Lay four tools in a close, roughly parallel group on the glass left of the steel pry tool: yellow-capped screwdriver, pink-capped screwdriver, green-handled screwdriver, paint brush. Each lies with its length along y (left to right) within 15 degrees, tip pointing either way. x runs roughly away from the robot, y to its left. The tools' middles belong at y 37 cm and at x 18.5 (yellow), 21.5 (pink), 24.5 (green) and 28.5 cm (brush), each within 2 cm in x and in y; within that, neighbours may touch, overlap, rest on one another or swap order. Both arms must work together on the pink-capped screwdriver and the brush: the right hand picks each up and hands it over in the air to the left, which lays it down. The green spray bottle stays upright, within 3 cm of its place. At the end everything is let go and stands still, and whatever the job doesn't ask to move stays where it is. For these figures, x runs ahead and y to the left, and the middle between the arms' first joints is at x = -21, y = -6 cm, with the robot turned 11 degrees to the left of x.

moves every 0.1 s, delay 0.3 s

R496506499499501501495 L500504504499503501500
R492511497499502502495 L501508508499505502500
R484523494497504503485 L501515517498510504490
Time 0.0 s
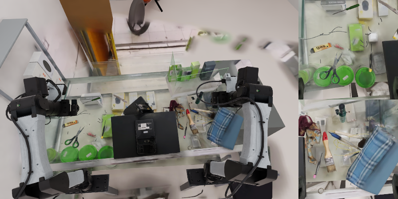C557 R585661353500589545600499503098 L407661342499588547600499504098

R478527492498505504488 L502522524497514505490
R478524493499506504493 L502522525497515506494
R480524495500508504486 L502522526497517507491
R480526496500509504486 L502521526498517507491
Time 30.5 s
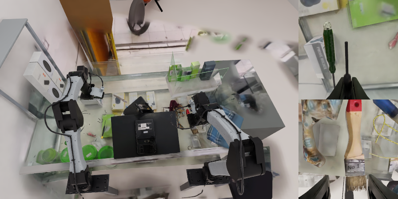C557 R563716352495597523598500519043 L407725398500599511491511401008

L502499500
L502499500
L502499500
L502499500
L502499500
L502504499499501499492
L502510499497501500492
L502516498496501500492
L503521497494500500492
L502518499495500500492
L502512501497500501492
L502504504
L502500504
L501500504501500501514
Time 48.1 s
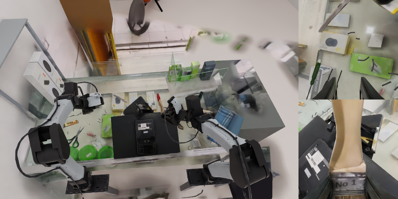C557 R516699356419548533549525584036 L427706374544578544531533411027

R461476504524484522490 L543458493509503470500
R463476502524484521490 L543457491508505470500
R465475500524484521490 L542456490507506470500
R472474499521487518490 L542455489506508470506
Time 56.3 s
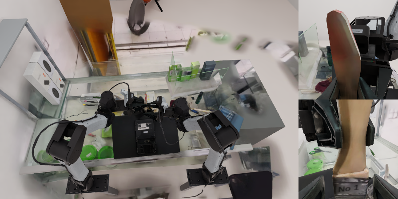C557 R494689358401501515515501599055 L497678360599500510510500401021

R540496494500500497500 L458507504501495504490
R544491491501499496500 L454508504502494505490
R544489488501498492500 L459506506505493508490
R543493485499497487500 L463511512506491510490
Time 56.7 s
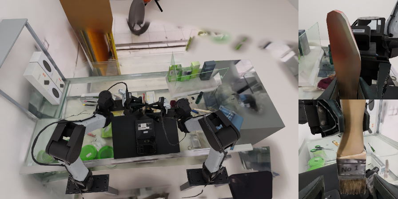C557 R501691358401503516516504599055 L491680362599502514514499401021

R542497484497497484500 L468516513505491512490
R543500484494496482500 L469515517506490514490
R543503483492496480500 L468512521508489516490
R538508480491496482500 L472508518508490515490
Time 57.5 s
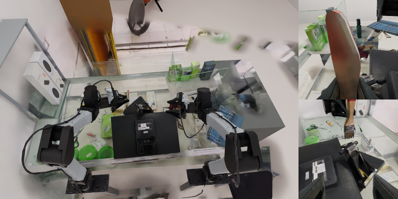C557 R525686359405525518518497598055 L471687373593519532530512406021

R504502482496497498500 L468516519504492520490
R503499488497499499500 L473515515503493517490
R503496492 L470520517502493519490
R503495494 L468525517500493521490
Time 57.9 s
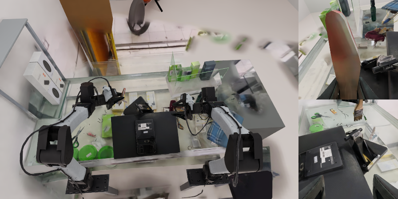C557 R530687355407534514515500599055 L463688379585531542536524410021

R503495494 L474521514500495517490
R503494495 L470520516500495520490
R503494495 L468521517500495522490
R503494495 L473517513499496518490
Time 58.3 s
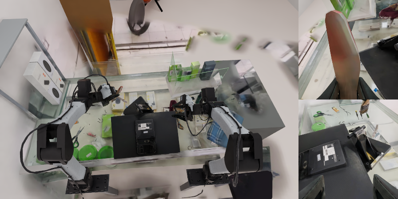C557 R530688354407535513514501599055 L454692387573545550537536414021

R503494495 L470519514498496520490
R503494495 L466522514497497522490
R503494495 L462523521497497526490
R503494495 L458524521497498528490
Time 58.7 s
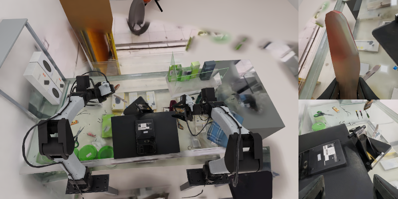C557 R530688354407535513514501599055 L448695393563556554534543416021

R502494496 L457526519495499529490
R501494497 L457526517493500529490
R500495499 L457527517492501529490
R500497500 L456527515491502529490
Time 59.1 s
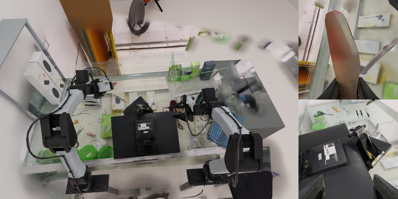C557 R531687353407535513515502599055 L437700402544570556523551417021

R500496500 L456528514489503529490
R500496501 L456527512488503529490
R500496501 L467522503489503521490
R500496501 L474527495488502516490
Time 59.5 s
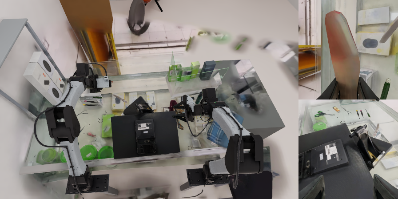C557 R531687352407536513515502599055 L425705412524582553508552415021

R500496501 L479530490487502512490
R500496501 L481530494489502509490
R500497501 L484529494490501508490
R500497500 L485525493491501506490
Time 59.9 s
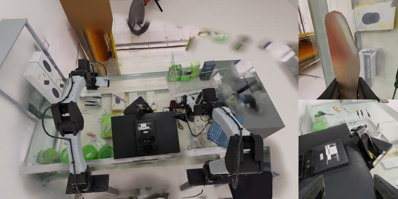C557 R531687352407536513515502599055 L419710416511587547497548412021

L488516493493500504490
L491513493494500502490
L492512492494500501490
L493514492494500501490
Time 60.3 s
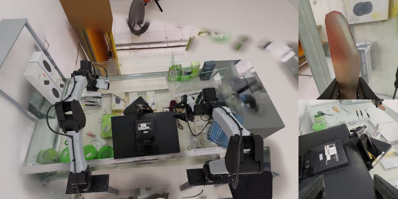C557 R531687353407535513515502599055 L416717417505591541492542409021

L494516492494500501490
L494518491494499500490
L494516491494499500490
L494513491495499500490
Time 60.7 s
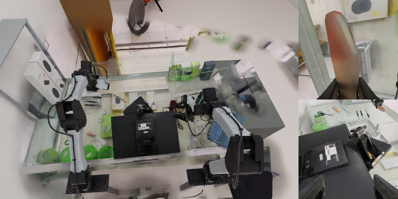C557 R531687353407535513515502599055 L415719417504591540491540409021

L495512491495499500490
L494511492496499500490
L495511492496499500490
L495511492496499500490
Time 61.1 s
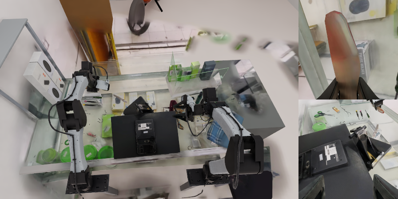C557 R531686353407535513515502599055 L415721417504592539491539409021

L495511491495499500490
L495511491495499500490
L495512491495500500490
L495511491495500500490
L495511491495499500490
L495511491495499500490
L495511491495499500490
L495511491495499500490
L495518490494499500490
L494525489492499500490
L494533488491500500490
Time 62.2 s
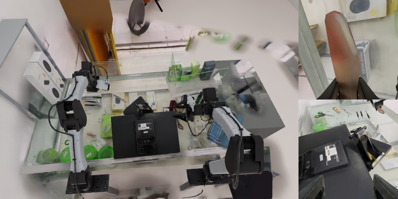C557 R531686353407535513514502599055 L415721417503592539490540409021

L493537488490500500490
L493532489492499500490
L493525490494499500490
L494516492496499500490
L494513492496499500490
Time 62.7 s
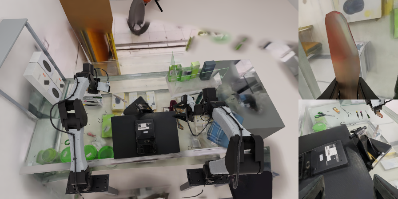C557 R531686353407535513514502599055 L415729416504594534490534407021

L494512491495499500514
L494512490495499500511
L494512490495499500509
L495512490495499500500
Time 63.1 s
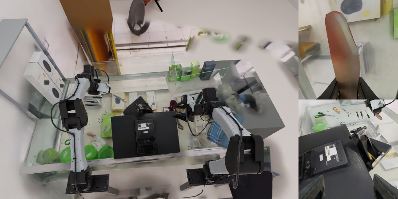C557 R531686353407535513514502599055 L415730417503594535490535407021

L494512490495499500500
L495512490495499500500
L495505488496499500500
L494498487497499500500
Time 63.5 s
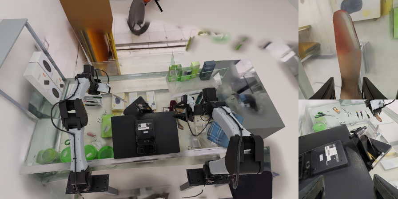C557 R531686353407535513514502599055 L414730417503594535490535407031

L494480483499499500500
L494459480501499500500
L491442470502498499500
L488429465503497498500
L484432453500495496500
L482443445497494494500
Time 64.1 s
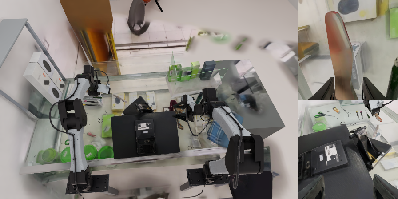C557 R531686353407535513514502599055 L414725414503594535491535407031

L483458438493493493500
L486468435491493491500
L491476446491494492500
L496481456492495492500
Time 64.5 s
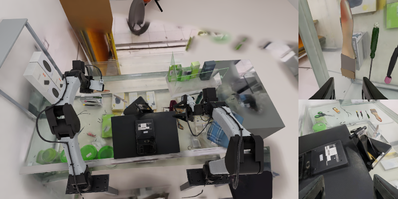C557 R531686353407535513514502599055 L409705402502592540496540408031

L501489469494497494500
L504496476494498494500
L504499480495498495500
L503498483496498496500
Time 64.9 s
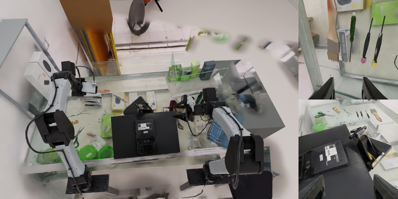C557 R531686353407535513514502599055 L406698392504593537501536407031

L502497484497498496500
L503497484497498496500
L502497484497498496500
L502495485497498496500
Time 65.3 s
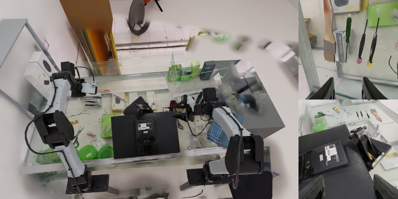C557 R531686353407535513514502599055 L406698391505594535501535406031

L502495485497498496500
L502495485497498496500
L502495486498498496500
L502494486498498496500
L502494486498498496500
L502494486498498496500
L502495486498498496500
L502494486498498497500
L501495488498499497500
L502496489498499497500
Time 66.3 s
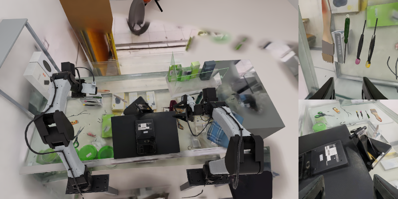C557 R531686353407535513514502599055 L406699390505594534502534406031

L502497489498499497500
L501497490498499498500
L501497490498499498500
L501497490498499498500
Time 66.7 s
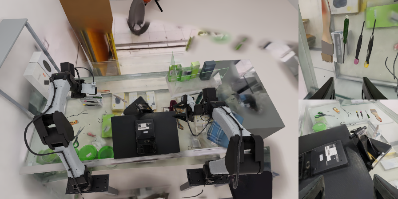C557 R531686353407535513514502599055 L406698390506594534503534406031

L501497490498499498500
L501497490498499498500
L501497490498499498500
L501497491
L500498494
L501500497
L501502499
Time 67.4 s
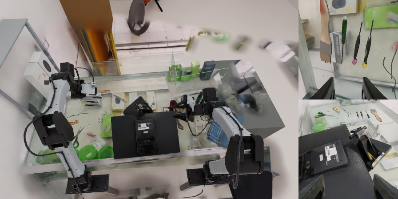C557 R531686353407535513514502599055 L407697388507594534503533406031

L500502499
L500502500
hold
hold
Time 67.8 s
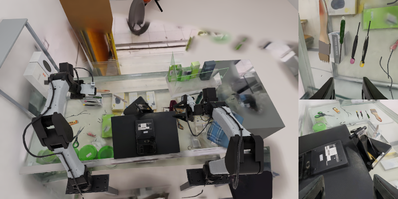C557 R531686353407535513514502599055 L407697387507594533504533406031

hold
hold
hold
hold
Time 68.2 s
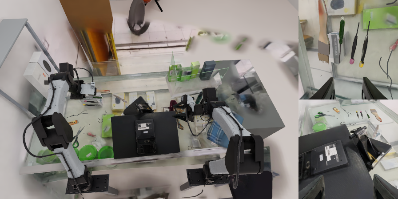C557 R531686353407535513514502599055 L407697387507594533504533406031

hold
hold
hold
hold
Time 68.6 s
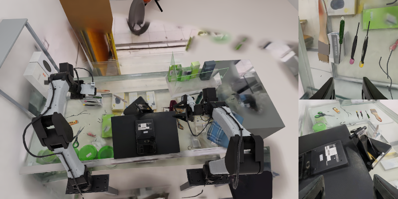C557 R531686353407535513514502599055 L407697387507594533504533406031

hold
hold
hold
hold
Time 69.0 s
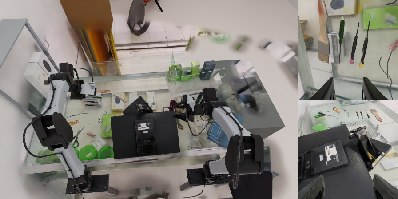C557 R531686353407535513514502599055 L407697387507594533504533406031

done
